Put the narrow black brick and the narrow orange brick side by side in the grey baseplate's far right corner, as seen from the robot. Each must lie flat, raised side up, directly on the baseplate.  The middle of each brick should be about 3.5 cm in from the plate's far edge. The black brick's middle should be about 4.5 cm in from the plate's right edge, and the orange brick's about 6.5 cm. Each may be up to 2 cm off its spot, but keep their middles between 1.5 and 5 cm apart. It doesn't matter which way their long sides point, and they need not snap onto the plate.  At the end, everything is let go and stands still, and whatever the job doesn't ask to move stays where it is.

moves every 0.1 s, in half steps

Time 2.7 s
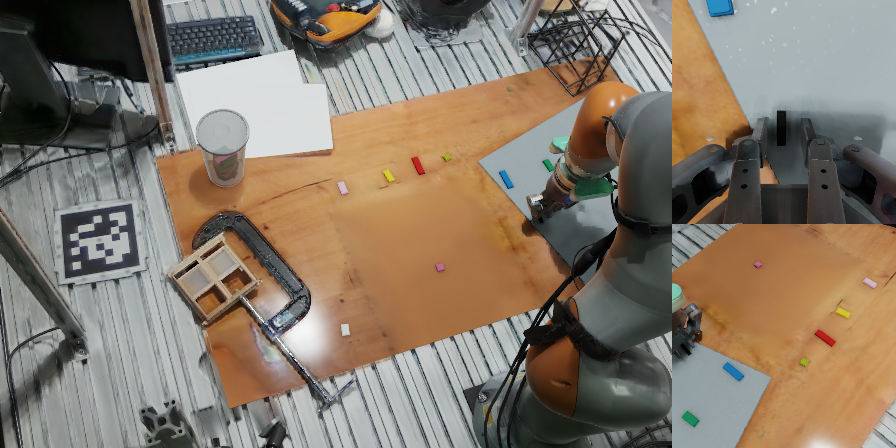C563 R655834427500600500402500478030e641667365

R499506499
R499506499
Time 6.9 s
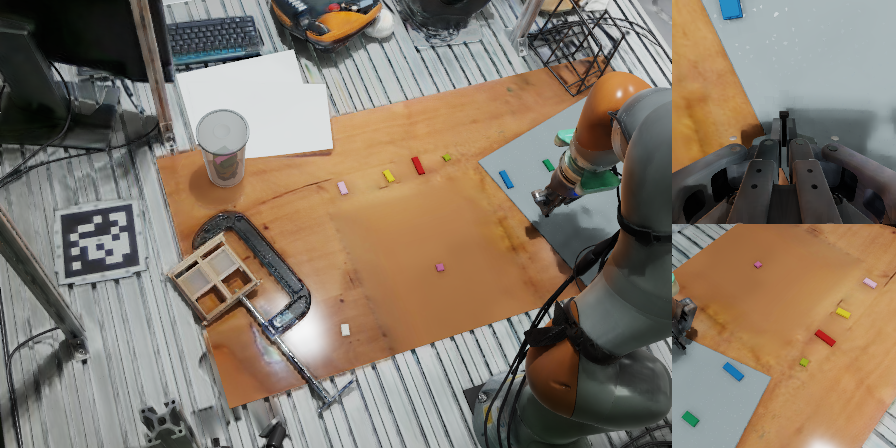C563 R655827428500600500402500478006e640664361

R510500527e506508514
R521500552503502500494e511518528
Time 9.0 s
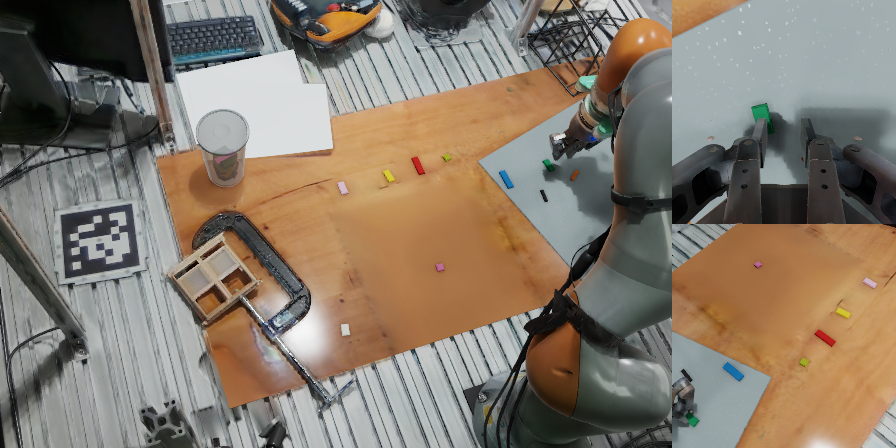C563 R671827464499600506402500481030e649680380

R487502473
R489502474499500499500
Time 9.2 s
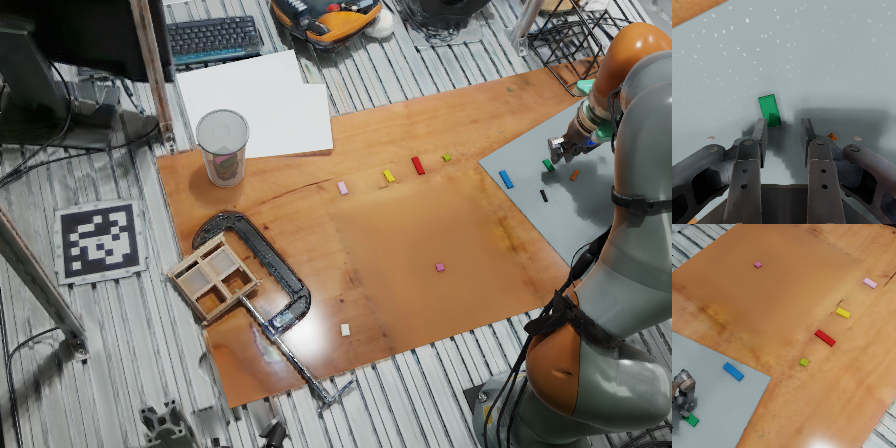C563 R669827461499600505402500480030e648678379

R487502473
R486502474497500500500
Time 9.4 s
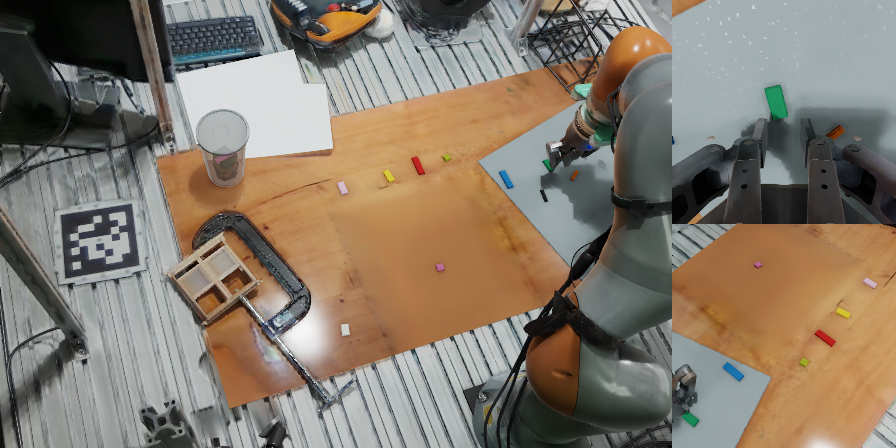C563 R668828459499600505402500480030e647677378

R487502473
R489502472497498500500
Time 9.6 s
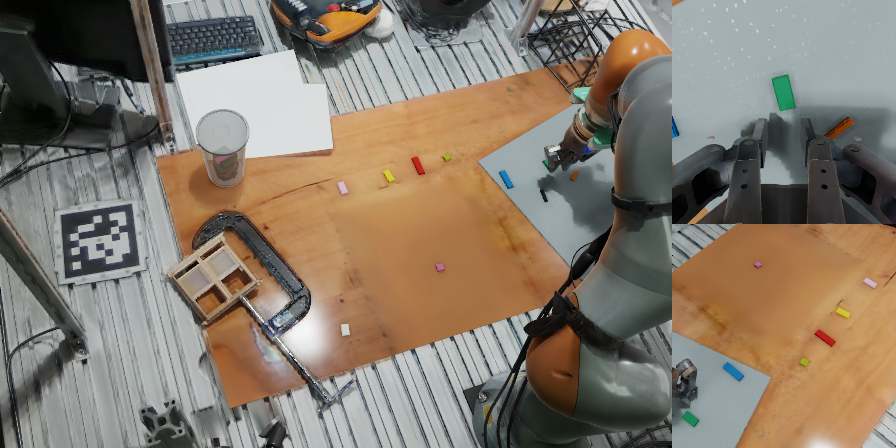C563 R667828456499600504402499480030e647676377

R489502472
R487502476499498499500
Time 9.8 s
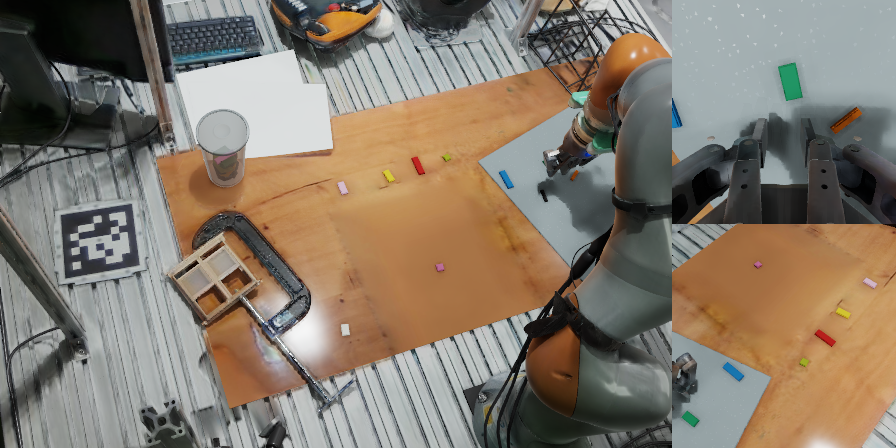C563 R666829453499600503402499480030e646675376

R487502476
R490500484
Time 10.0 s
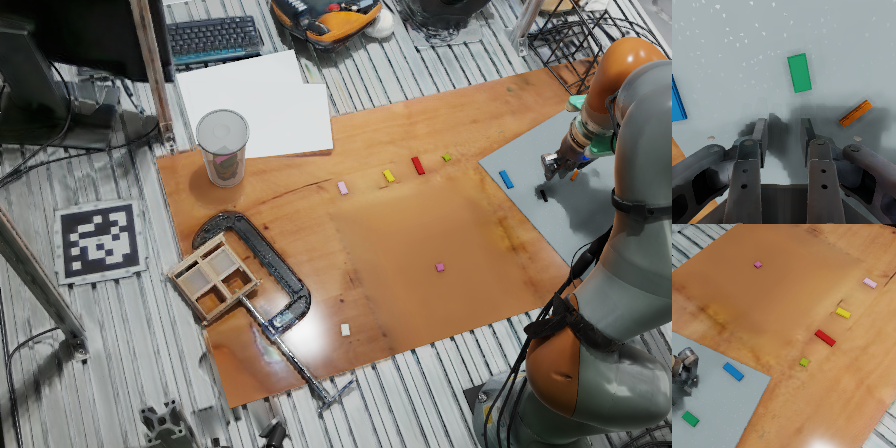C563 R665829451499600502402499480030e645675375

R493500484
R493500484499500499500
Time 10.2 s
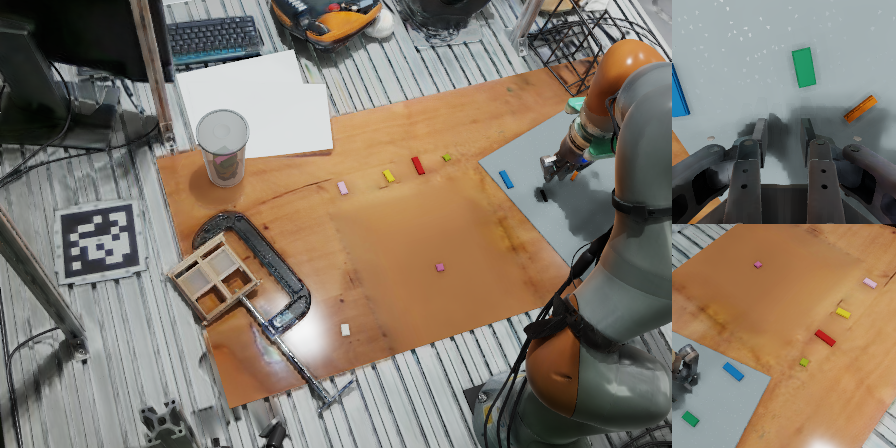C563 R664829450499600502402499480030e645674374

R493502482
R493502484
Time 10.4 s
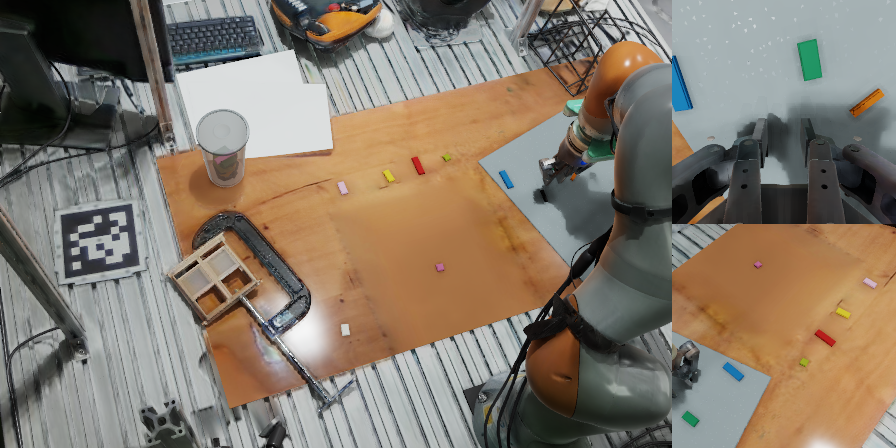C563 R663829448499600502402499480030e645673374

R494500486
R494500489499500499500
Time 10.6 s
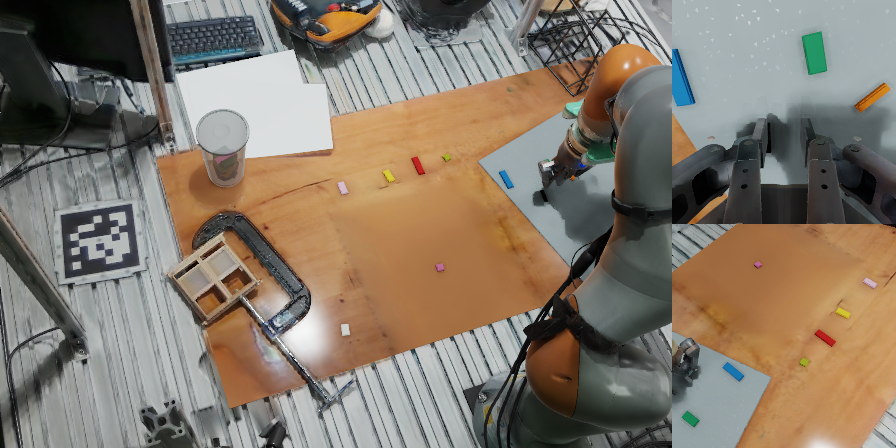C563 R663830447499600501402499480030e644673373

R496500490
R494500489
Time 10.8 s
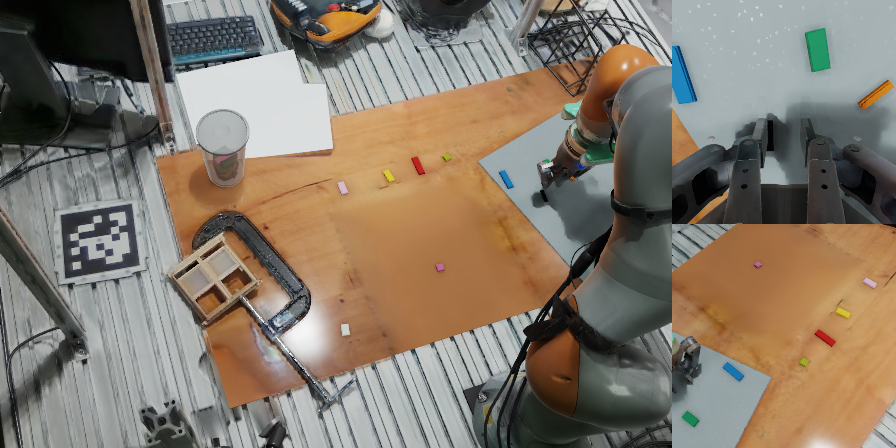C563 R662830446499600501402500480030e644673373

R497500489
R497500491
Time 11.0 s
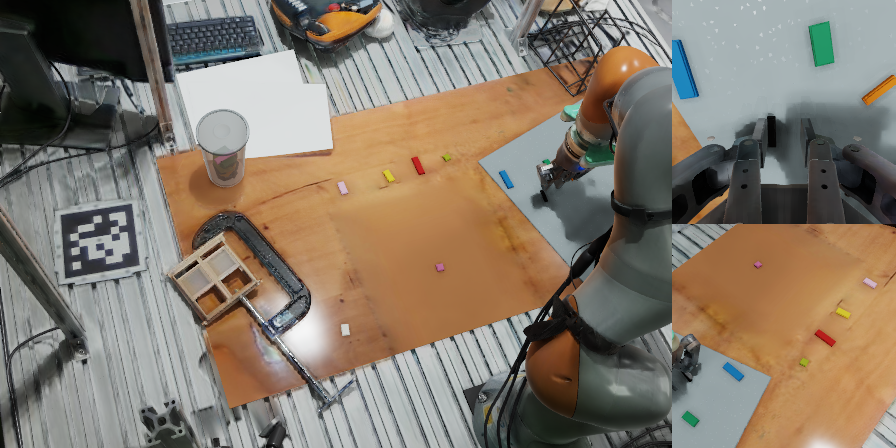C563 R662830445499600501402499480030e644672373

R497500494
R497500494499498499500
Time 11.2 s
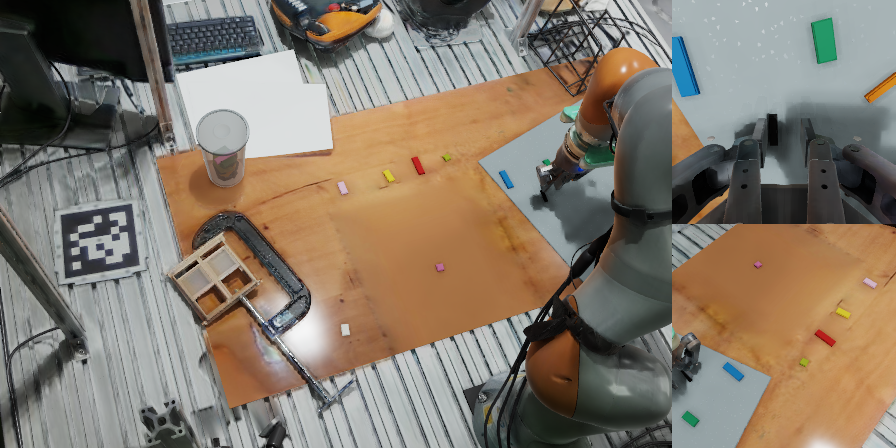C563 R662830444499600501402500479030e643672372

R497500494
R497500494
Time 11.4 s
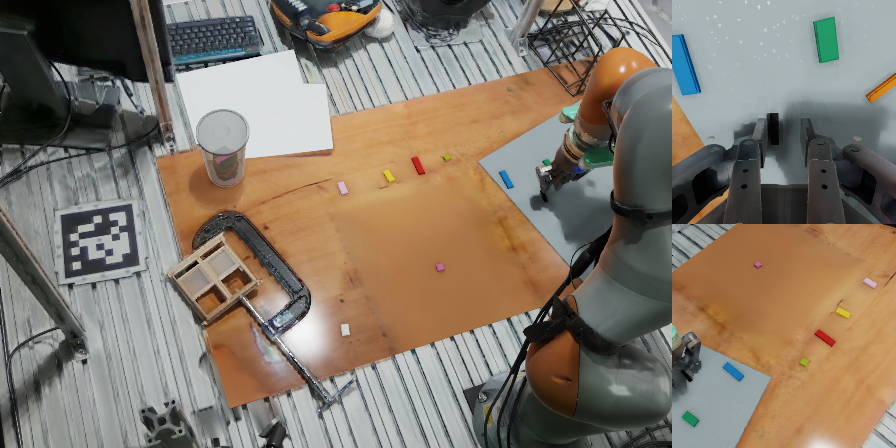C563 R661830444500600500402500479030e643672372

R499500493
R499500493
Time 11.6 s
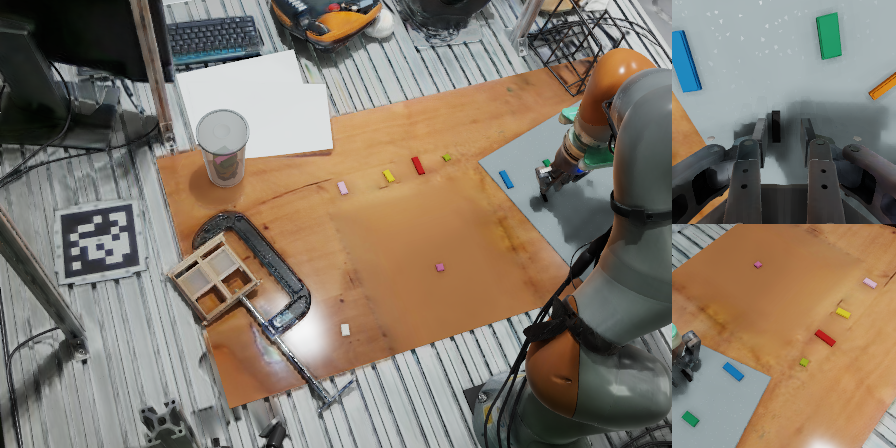C563 R661830443500600500402500479030e643672372

R497500494
R499498496
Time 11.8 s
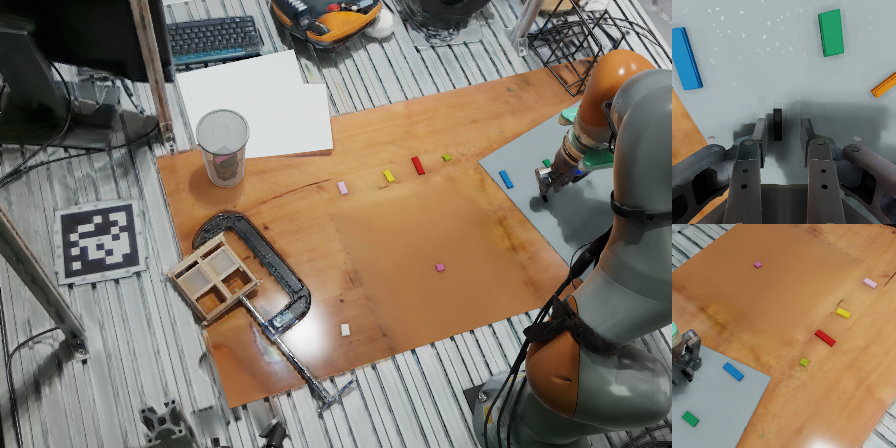C563 R661830443500600500402500479030e643672372

R499498496
R499500496
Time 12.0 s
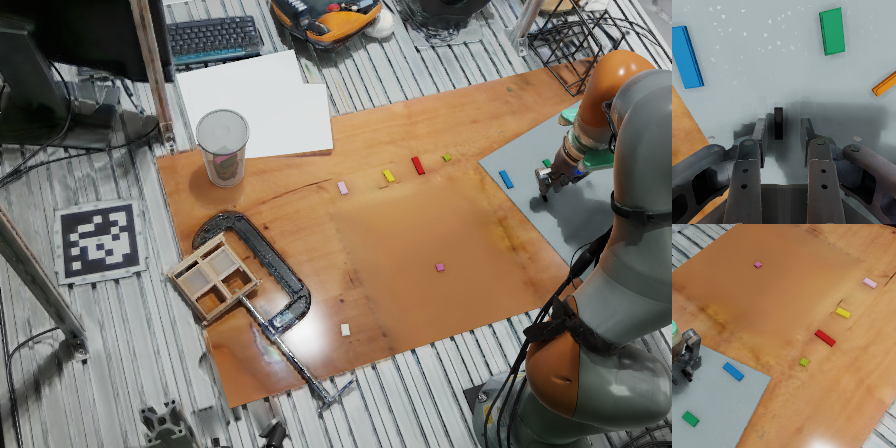C563 R661830442500600500402500479030e643672372

R497500494
R497500494
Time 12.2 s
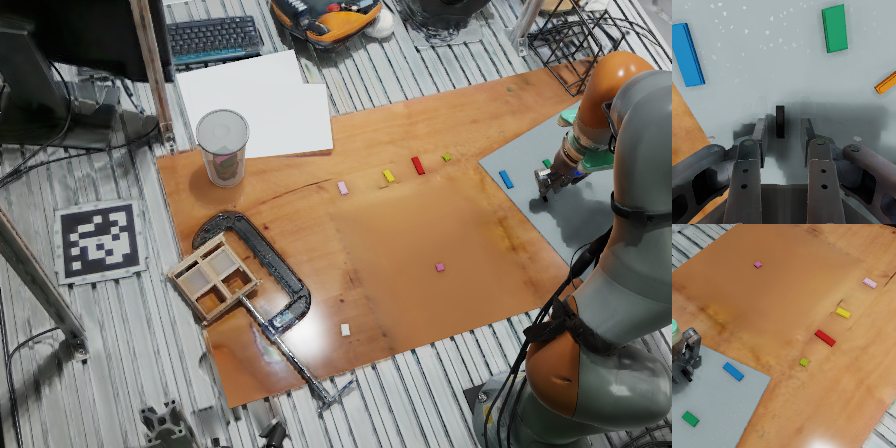C563 R660830442500600500402500479030e643671372

R499500496
R500500497
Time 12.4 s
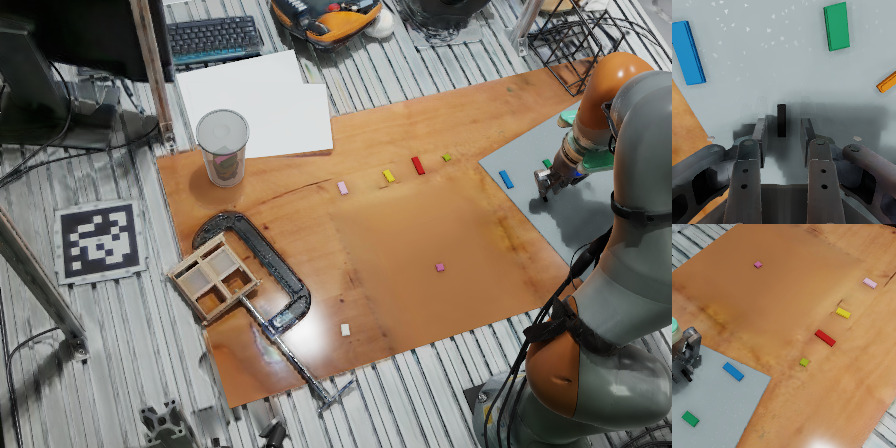C563 R660830441500600500402500479030e643671371

hold
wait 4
R500510500
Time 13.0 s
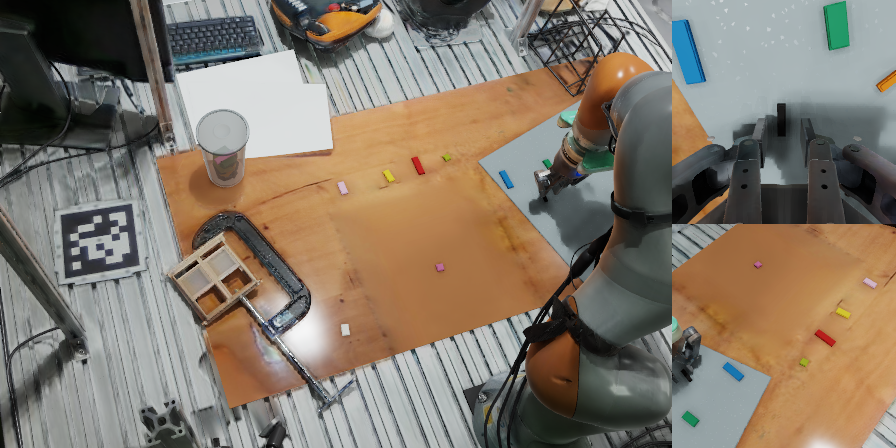C563 R660830441500600501402500479030e643671371

R500518500
R500522497
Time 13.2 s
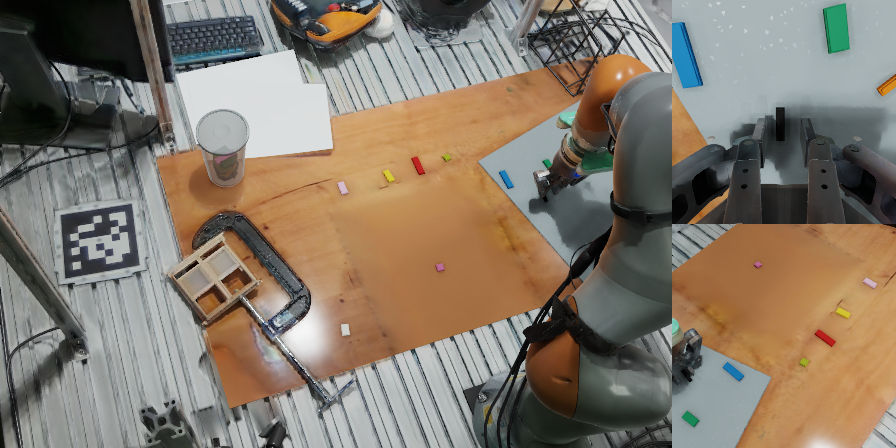C563 R660831442500600501402500479030e643672372

R500520494
R499518496
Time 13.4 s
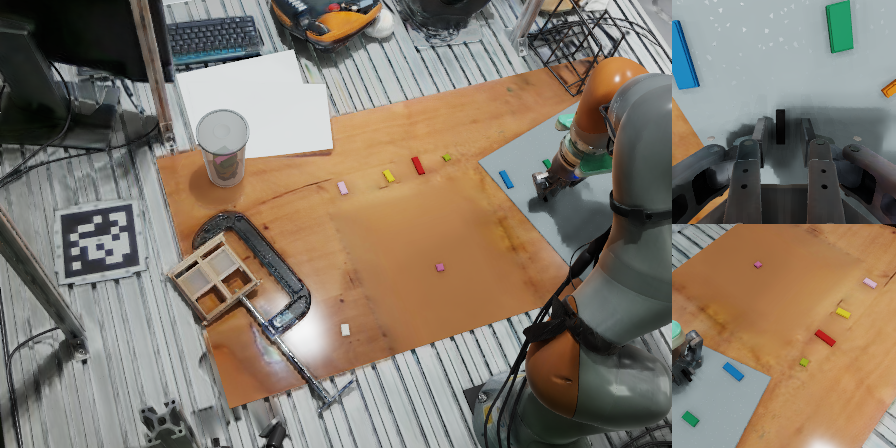C563 R660834442500600501402500479030e643672373

R500514497
R500510497
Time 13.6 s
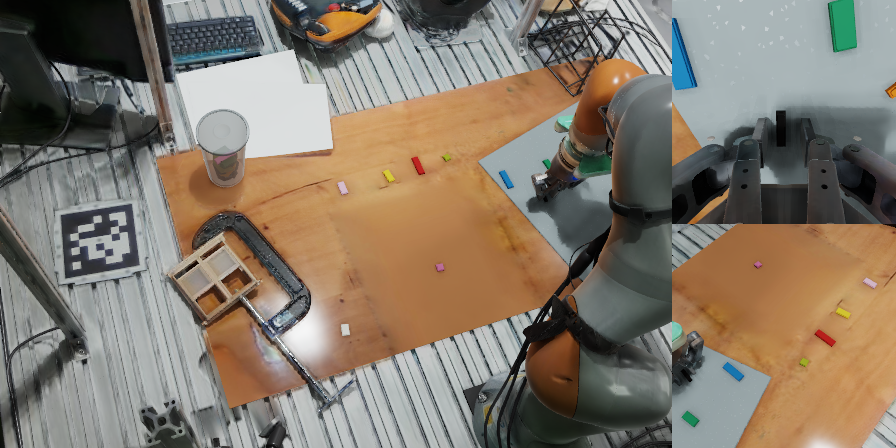C563 R660835441500600501402500479030e643673373

R500506497497500500487
R501504499497500500487
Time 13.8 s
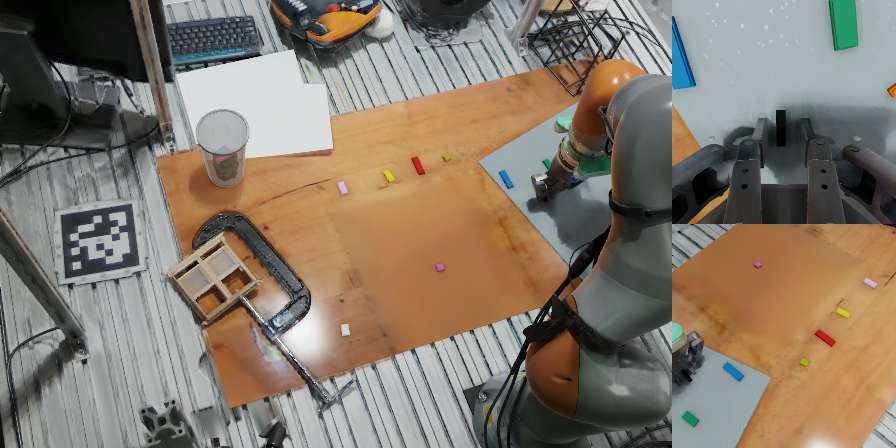C563 R660835441500600500402500479024e643673374

R500502500499500501480
R500500500500500500492
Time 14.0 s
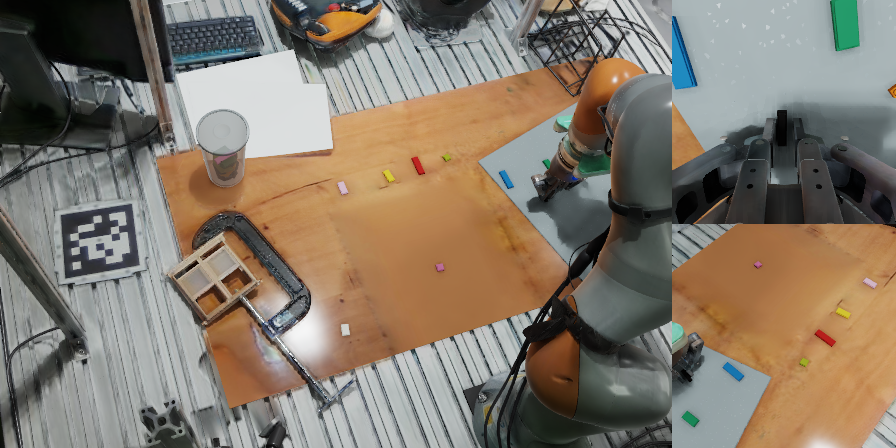C563 R660835441500600500402500479013e643673374

R500498500500500500488
R500498500500500500495
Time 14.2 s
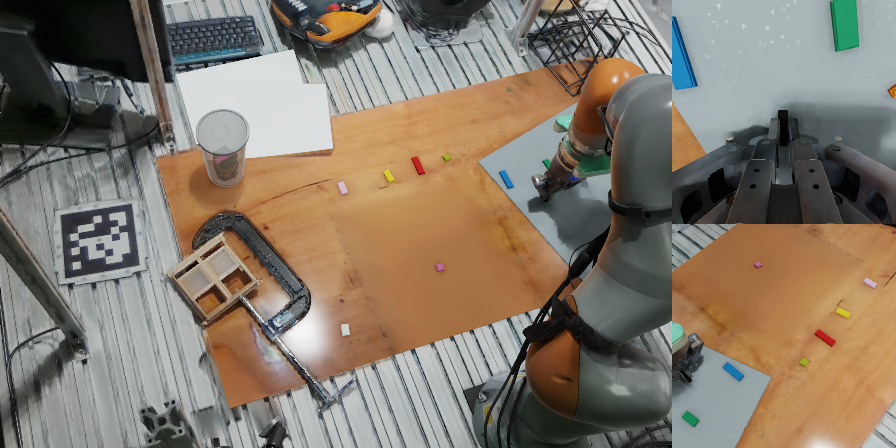C563 R660835441500600500402500479008e643673374

R500498500500500500490
R499500499500500500494
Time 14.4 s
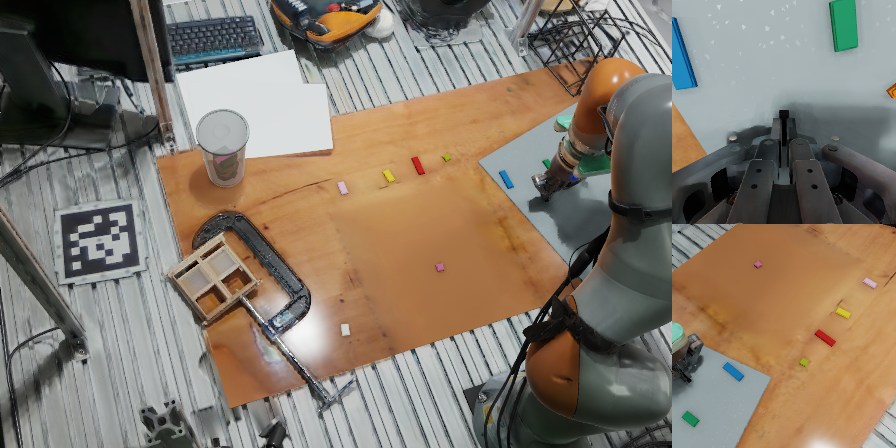C563 R660835441500600500402500479006e643673374

R499492499500500500494
R500484500500500500494
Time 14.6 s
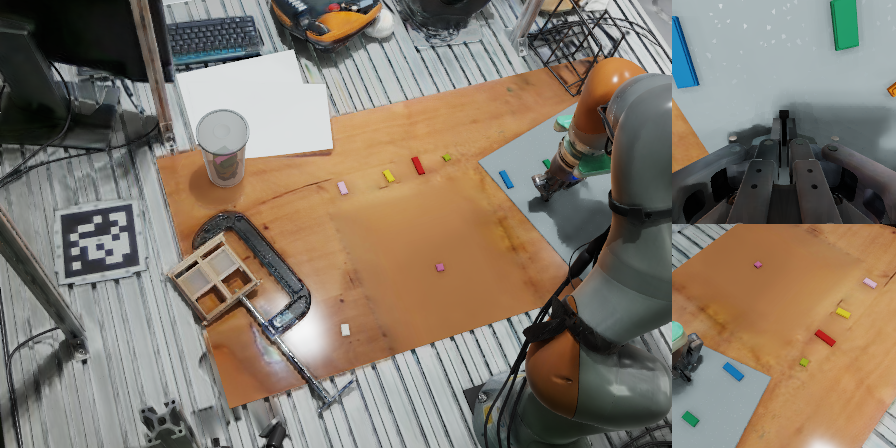C563 R660834441500600500402500479006e643673373

R501464501
R501450501
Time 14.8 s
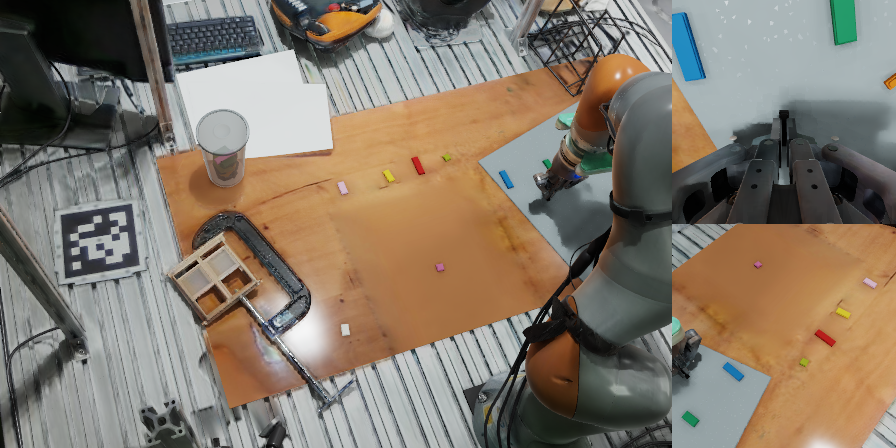C563 R660832440500600499402500479006e642672372

R501464507
R501484507
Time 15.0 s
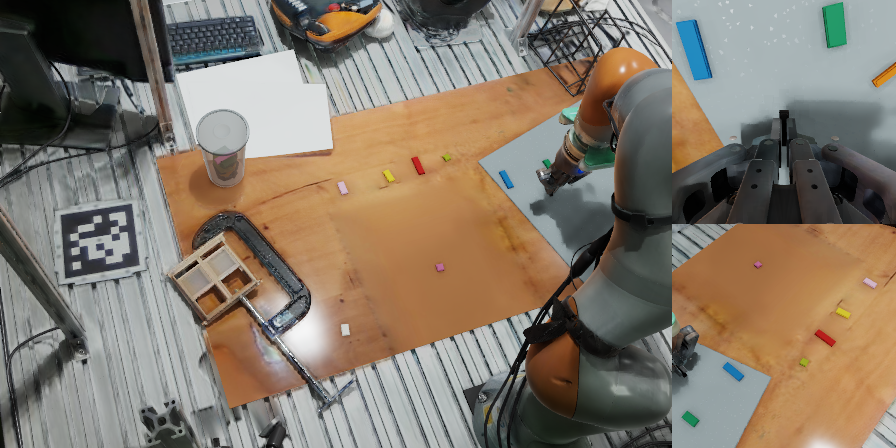C563 R660827441500600500402500479006e642670370

hold
hold
R503498509e501504504
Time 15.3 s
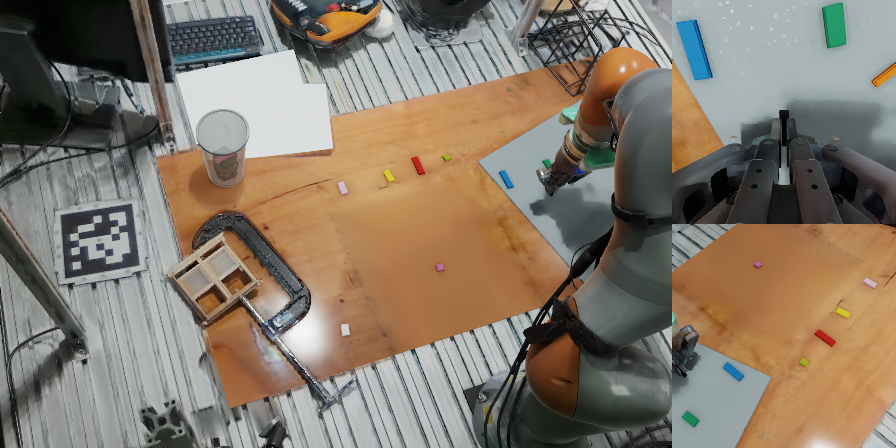C563 R660827441500600500402500479006e642670370

R511498526e507512513
R521502550503502500494e513522527
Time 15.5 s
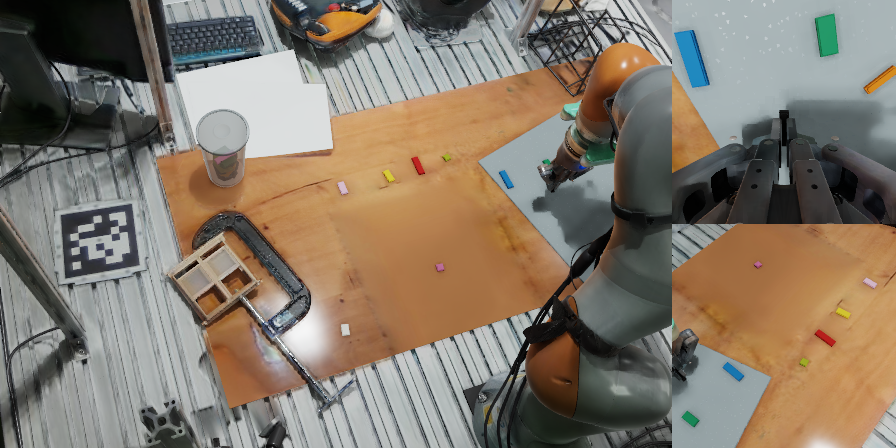C563 R662826444500600500402500479006e643671371

R532504572504502501494e520534540
R540506589504502501494e525544548
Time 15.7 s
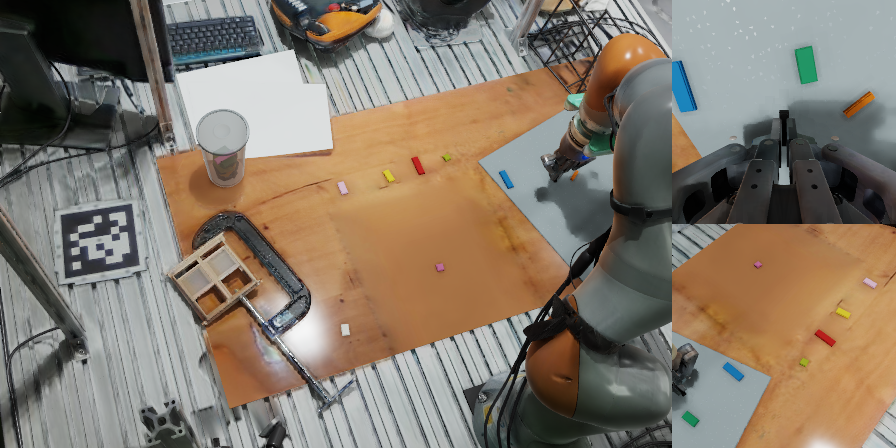C563 R665826452500600502402500480006e644674375

R550508605506504503494e531556554
R556510611507504501494e535564558
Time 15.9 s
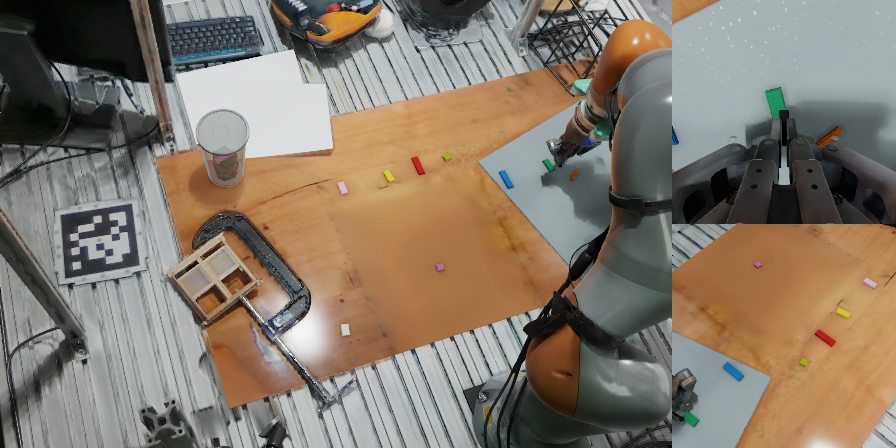C563 R670826463499600504402500481006e647680380

R564512614507504501494e538572558
R564514611507502501494e541580558
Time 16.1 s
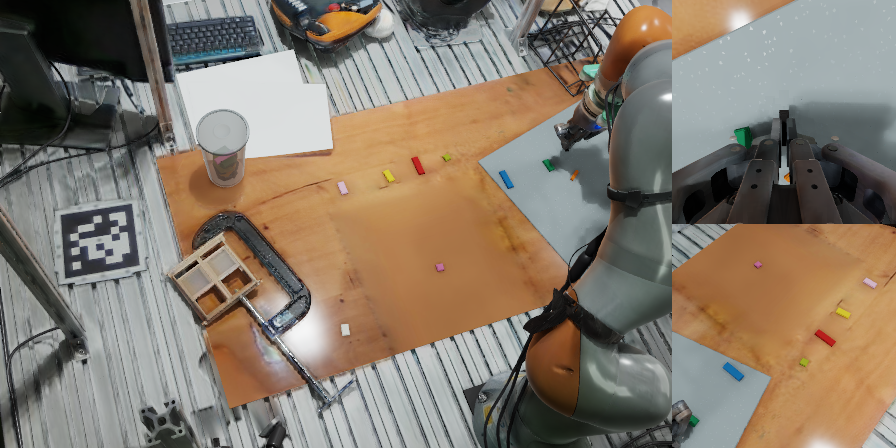C563 R676826474499600507402500482006e651687386

R567516608508502503494e542584554
R567518599508502503494e541588550
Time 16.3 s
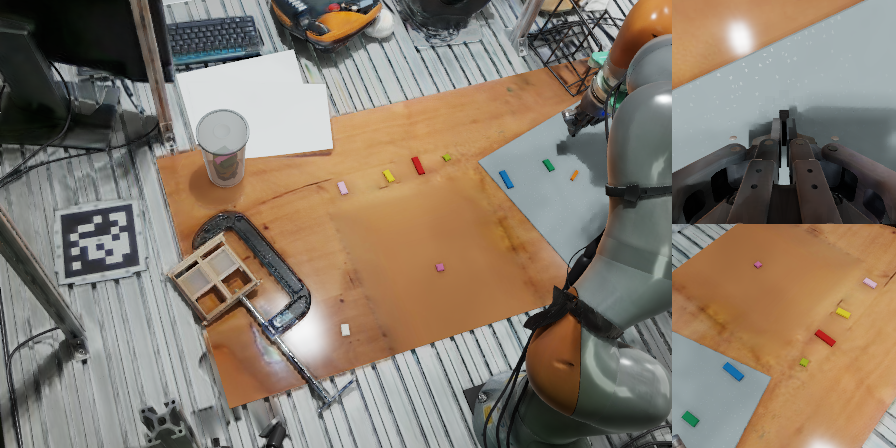C563 R681827483498600509402500482006e654693390

R570518588507504501494e539588543
R565520574507504501494e538584536
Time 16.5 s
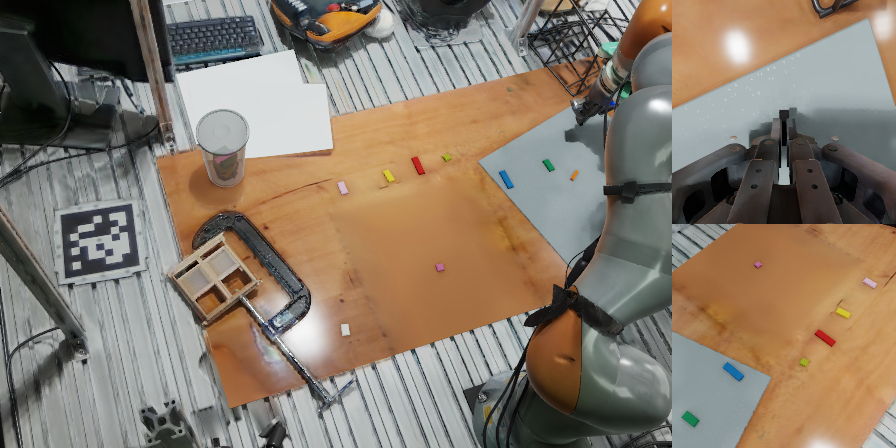C563 R689828494498599512401500483006e659703395

R558520564507502501494e534578528
R549518550507502501494e531570523
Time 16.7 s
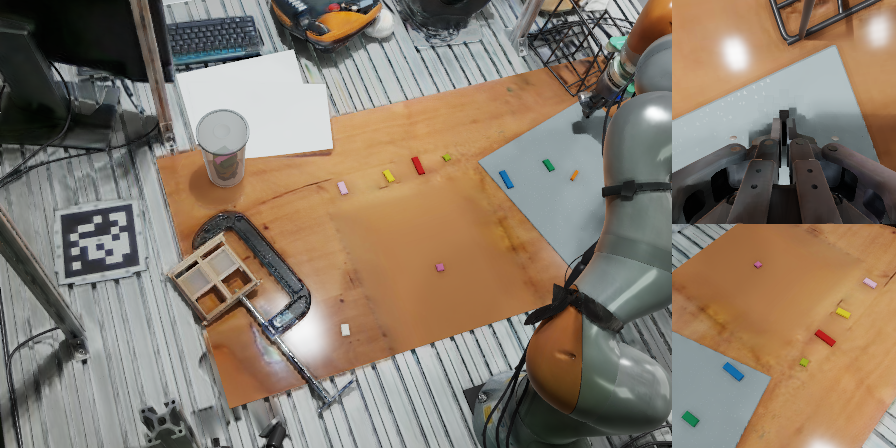C563 R695829500498599515401500484006e662710397

R539516540e525560517
R528512526504500501494e518548513
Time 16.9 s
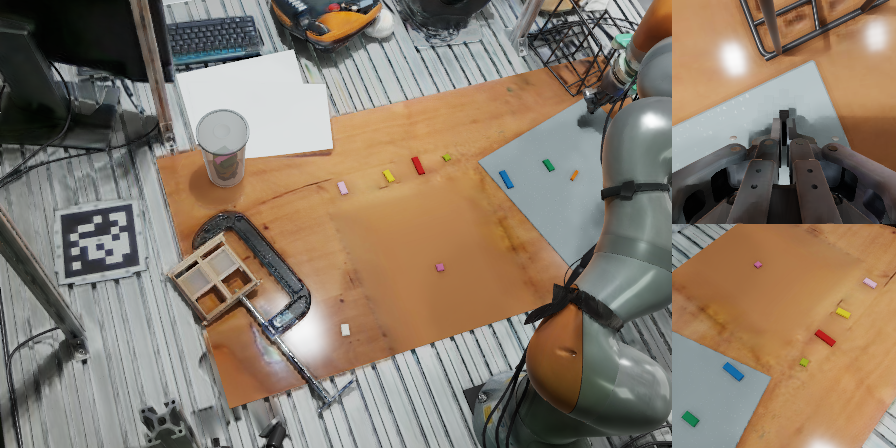C563 R698830503498599516401500484006e664715399

R517510517e510528507
R510506504e506514503
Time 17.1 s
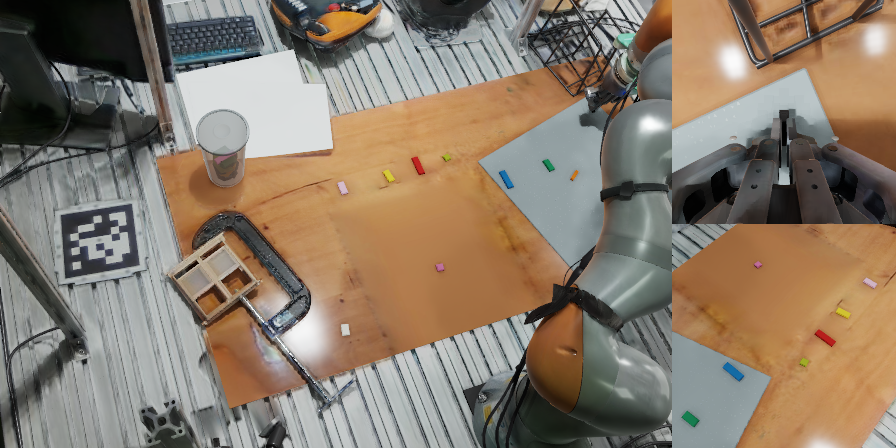C563 R700831504498598517401500484006e664717399

R504504501
hold
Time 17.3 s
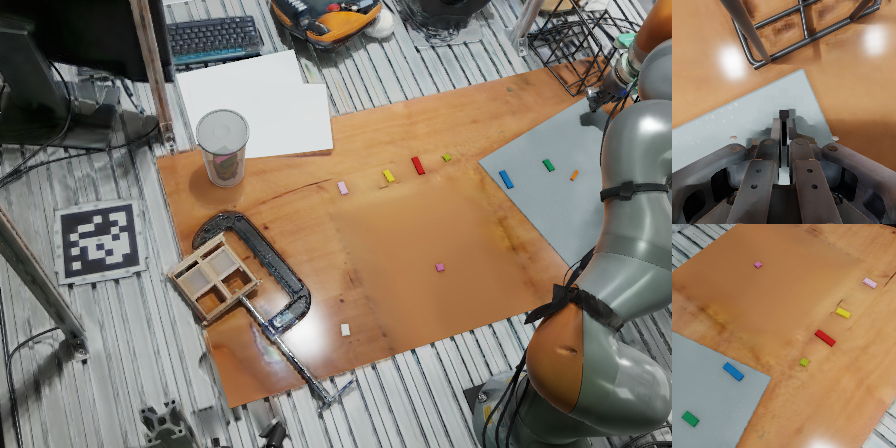C563 R700831505498598518401501484006e665717399

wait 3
R500510500
R500516500
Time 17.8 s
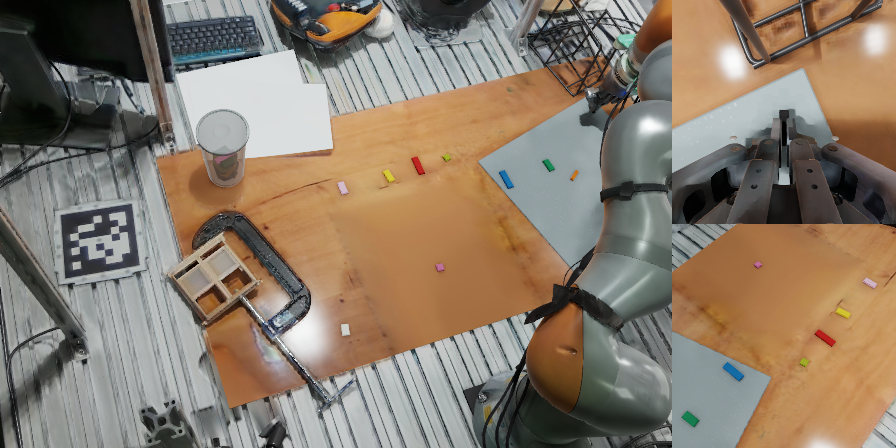C563 R700832504497598517401500484006e665718400

R500516500
R500510500
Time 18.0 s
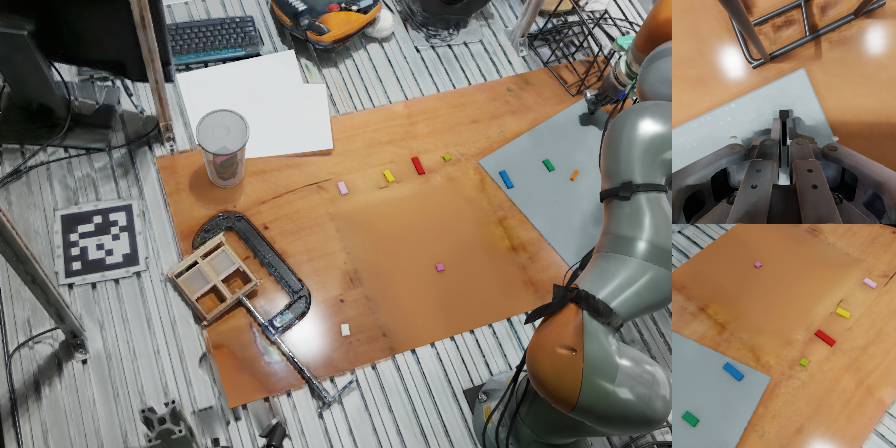C563 R700833505497598517401500484006e665719400

R500508500
R500506500500500500514
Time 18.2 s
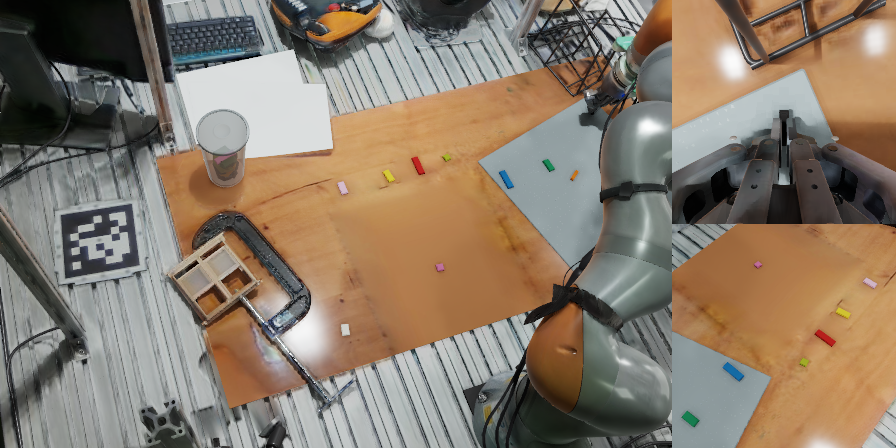C563 R700833505498598518401500484006e665719400

R499506499499500501510
R499504499500500500510
